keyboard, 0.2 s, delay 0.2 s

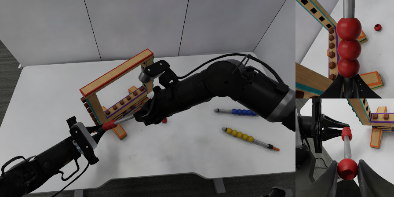R -20 409 222, -70 71 9, 51 41 75, 23. L -152 538 236, 53 48 70, 45 54 -71, 10. Camera 704, -1 84 54, 100 1 0

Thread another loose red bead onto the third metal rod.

R> a2 f1 x23 L> x10
